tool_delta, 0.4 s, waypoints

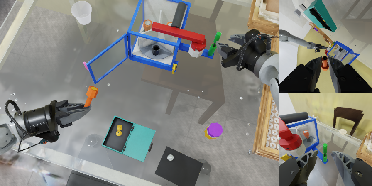R 258 704 412, -39 54 75, 89 0 46, 41. L -151 726 218, 95 3 30, -26 62 74, 14. Camera 834, 0 94 34, 100 0 0

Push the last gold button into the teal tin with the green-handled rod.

R502500506500500500491 L502499501498502495486
